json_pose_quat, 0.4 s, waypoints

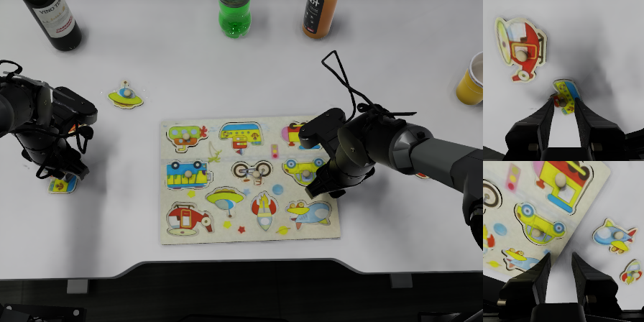R 254 -162 23, 1 1 -100, 53 -85 0, 33. L 279 313 20, -12 8 -99, -55 -84 0, 33. Camera 5 1 853, 32 0 -95, 0 -100 0
{"right": {"position": [0.254, -0.162, 0.023], "rotation": [0.001, -0.961, -0.277, -0.007], "gripper": 0.033}, "left": {"position": [0.279, 0.313, 0.020], "rotation": [0.023, -0.956, 0.285, 0.071], "gripper": 0.033}}

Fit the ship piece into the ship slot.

{"right": {"position": [0.255, -0.162, 0.025], "rotation": [0.002, -0.961, -0.276, -0.011], "gripper": 0.034}, "left": {"position": [0.277, 0.315, 0.018], "rotation": [0.025, -0.956, 0.284, 0.075], "gripper": 0.034}}
